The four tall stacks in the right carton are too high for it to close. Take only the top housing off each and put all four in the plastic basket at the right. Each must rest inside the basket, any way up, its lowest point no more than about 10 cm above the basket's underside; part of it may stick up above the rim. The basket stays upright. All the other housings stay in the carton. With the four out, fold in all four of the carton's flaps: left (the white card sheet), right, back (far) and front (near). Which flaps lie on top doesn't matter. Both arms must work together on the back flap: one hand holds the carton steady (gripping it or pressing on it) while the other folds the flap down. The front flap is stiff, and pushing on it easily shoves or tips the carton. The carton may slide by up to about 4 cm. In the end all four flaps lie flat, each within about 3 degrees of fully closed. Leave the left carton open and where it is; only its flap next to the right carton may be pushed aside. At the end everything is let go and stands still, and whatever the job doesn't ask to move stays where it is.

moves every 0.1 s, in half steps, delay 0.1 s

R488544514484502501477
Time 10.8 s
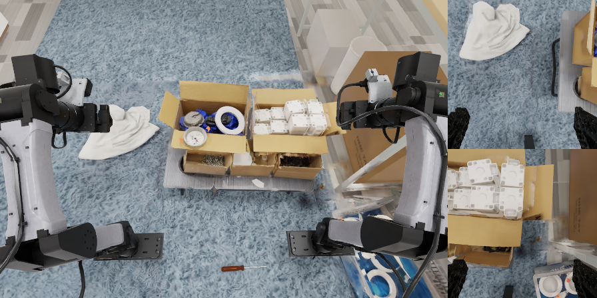C562 R590631346499588548600499503094 L413633342499589546600499503094

R477590529469504499477
R467630545455506500463
R469642552451510497475
R481614552463512497481
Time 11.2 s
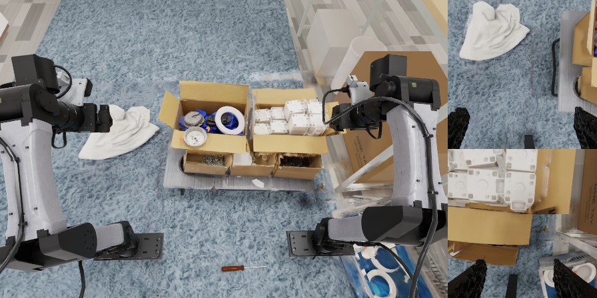C562 R585648351498596527600501504048 L413633342499589546600499503094

R490588547473510495493
R501562536481508495500
R502550532483506497500
R502534524489504498500
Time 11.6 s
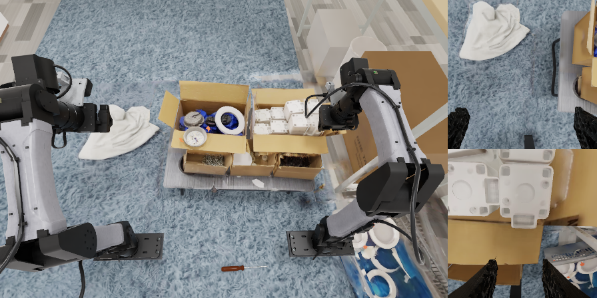C562 R584662356499599512600501501042 L413633342499589546600499503094

R501518518493502497500
R500502512
R499496508
R499494508
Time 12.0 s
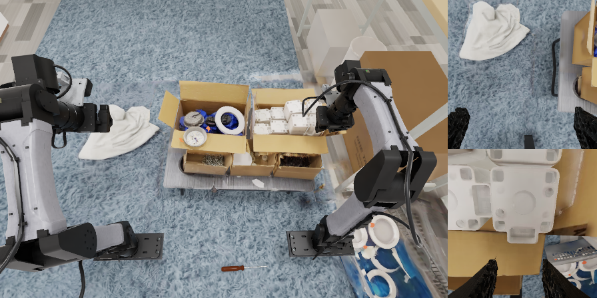C562 R584665358499600509600501500042 L413633342499589546600499503094

R499494508
R499494508
R499494508
R499494506
R501496504
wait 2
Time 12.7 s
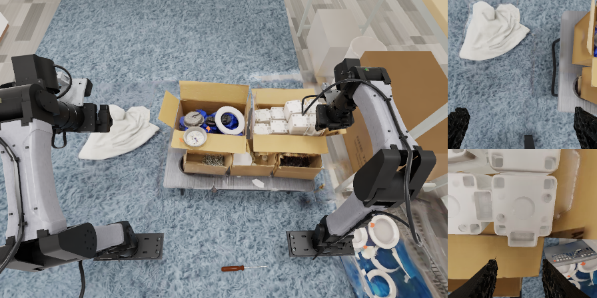C562 R584665359500599510600500500042 L413633342499589546600499503094

hold
R502506500496504499500
R502512500494506499500
R502522500490504500500
R500528500488502500500
R500540502484502501500
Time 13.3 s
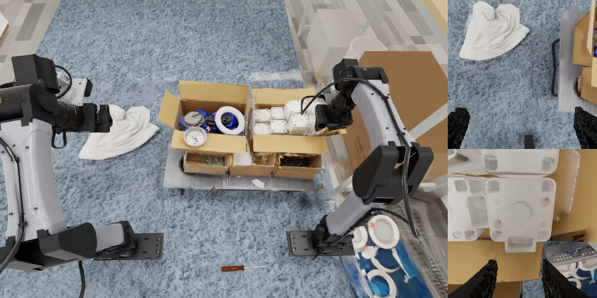C562 R584668360500600507600500498042 L413633342499589546600499503094

R500552502480500500500
R500538500486500501493
R499520496492500499493
R499502494
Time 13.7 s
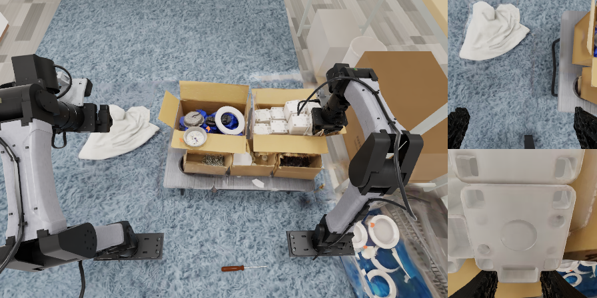C562 R584675361500600498600500498036 L413633342499589546600499503094

R499498494
R499498496
R499498494
R500496522512500500500
R501496551524500498500
R502496546522500498500
R501496540520500498500
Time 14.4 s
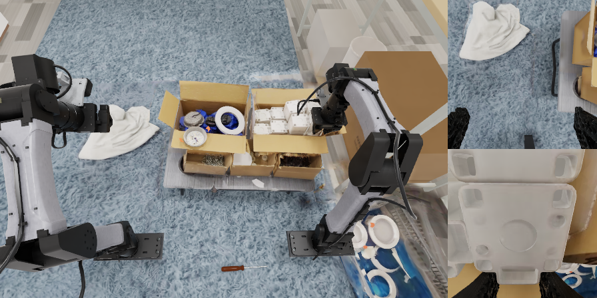C562 R584675361500600500600500498036 L413633342499589546600499503094

R501496538518500499482
R501496538518500499482
R503496538518500499490
R502496536518500499491
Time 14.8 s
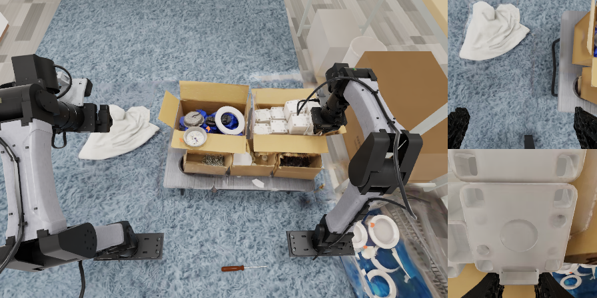C562 R584674362501600500600499498027 L413633342499589546600499503094

R502496536518500499491
R502496536518500499490
R502468524522500500490
R502442510526500499490
R504408489532502498490
R505378473538502499490
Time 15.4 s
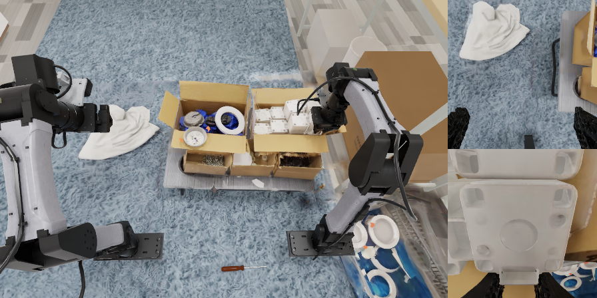C562 R584671362501600505600499498027 L413633342499589546600499503094

R511386425534496498490
R513414380524488498490
R518468340501466494490
R524504329486446488490
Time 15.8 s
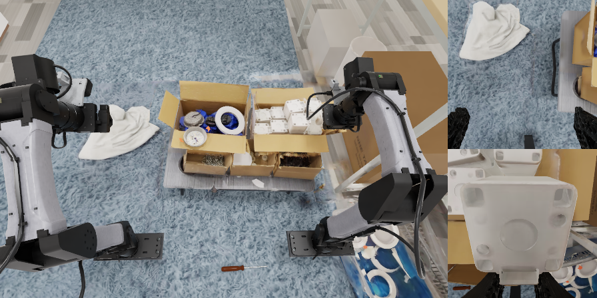C562 R586654350502597526600497501027 L413633342499589546600499503094

R531528332475432486490
R534538331471424485490
R553538334470438491490
R566540336471454495490
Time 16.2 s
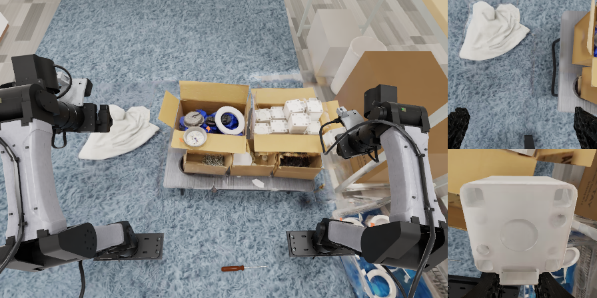C562 R594658328505598519596490527027 L413633342499589546600499503094

R579546343469468499490
R581554351468472504490
R576566360473476509490
R570574369480478514490
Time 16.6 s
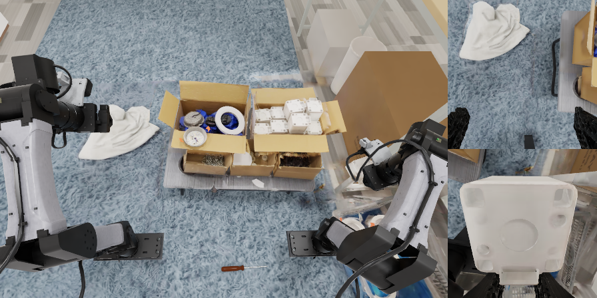C562 R612665305507600506596492527027 L413633342499589546600499503094

R567580378486478513490
R574582391492478512490
R583580396497484509490
R589574396499492506490
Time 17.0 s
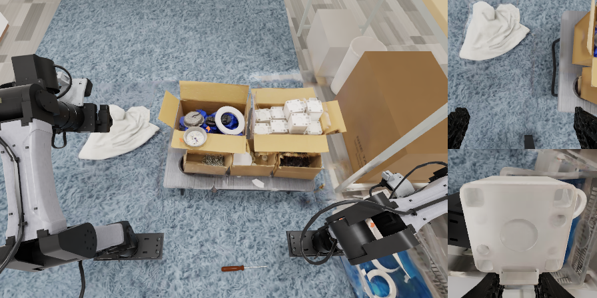C562 R626677285500600499597500524027 L413633342499589546600499503094

R593566396502498502490
R595562395502502500490
R601554394502506498490
R609546395501508494490
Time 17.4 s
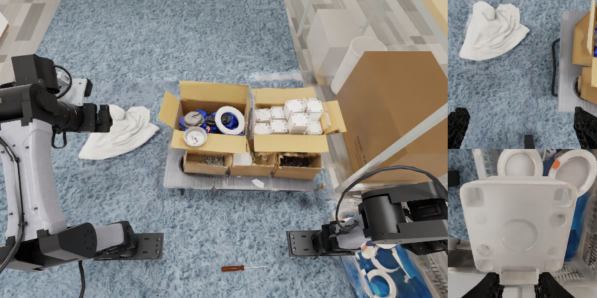C562 R641689266497600499599503514027 L413633342499589546600499503094

R611544395501512494490
R605546394501514496490
R601550394504518497490
R595554395504522499490
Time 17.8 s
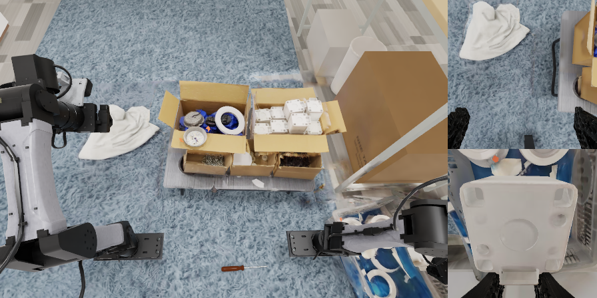C562 R661697248500600498600500502027 L413633342499589546600499503094

R579556408504516501490
R563558423505508503490
R546566441505502505490
R538576450505498505490
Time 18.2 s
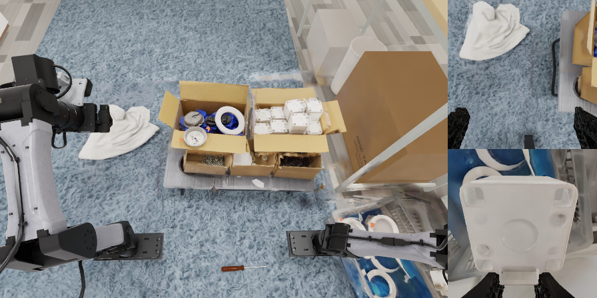C562 R676707233502600498600498493027 L413633342499589546600500503094

R515556471505496505490
R498532488505494505490
R487506498505494505490
R488498500505496503490
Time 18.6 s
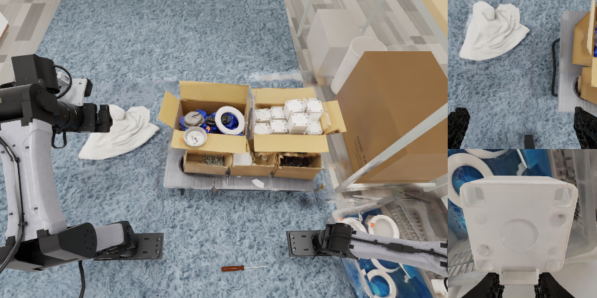C562 R679714229501600498600499493027 L413633342499589546600500503094

R488500502505496505490
R486500502505496505490
R486500502505496505490
R484502503505496505490
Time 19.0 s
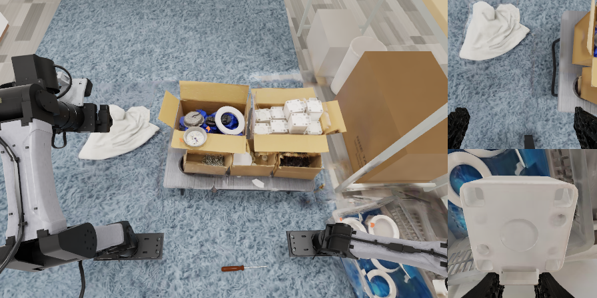C562 R680714229502600498600498494027 L413633342499589546600500503094

R484502503505496505490
R482502503505496507490
R482502503505496507490
R482502503505496507490
R482502503507496507490
R483502505507496507490
R483504505505498507490
R479504506507498507490
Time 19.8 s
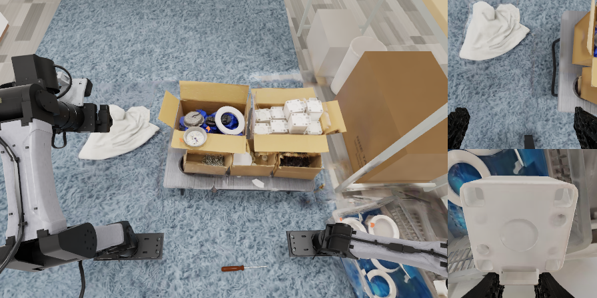C562 R680713229503600497600497494027 L413633342499589546600500503094

R479506508507498507490
R479506508507498507490
R479506508507498507490
R479506508507498507490
R479506508507498507490
R481506508507498507490
R482506511505498507490
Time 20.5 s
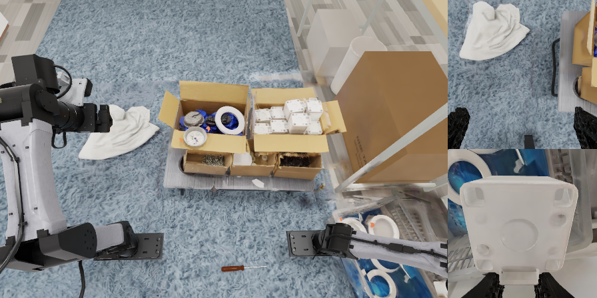C562 R680713228502600497600497495027 L413633342499589546600500503094

R484504513505500507490
R486504513505500507490
R486504513505500507490
R488504512505500505490
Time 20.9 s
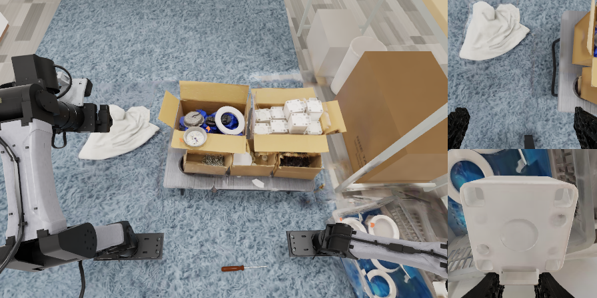C562 R679713228501600498600498495027 L413633342499589546600500503094

R490504512505500505490
R490504512505500505490
R490556510505500505490
R487606506505500505490
R487652506505500503490
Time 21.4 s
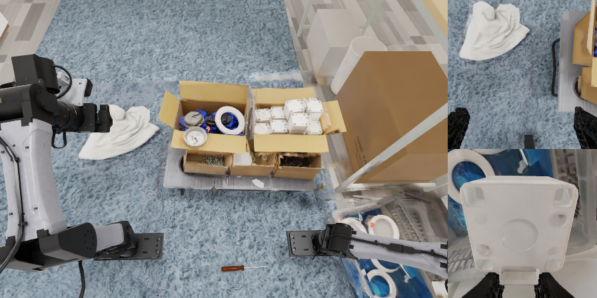C562 R679718228500600498600500495027 L413633342499589546600500503094

R490670502
R504656497
R519640492498502490490
R521604494498502488490
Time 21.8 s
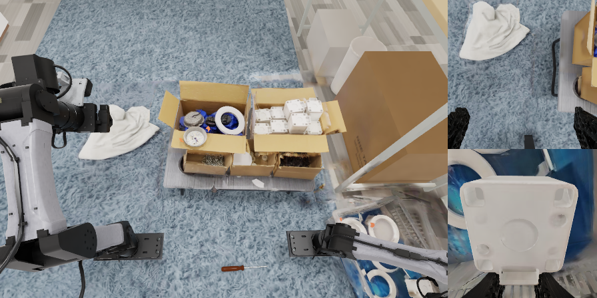C562 R674744229495600501600505495027 L413633342499589546600500503094

R520576496498500488490
R524536496498500488490
R524514496498502488490
R518508499501502492524
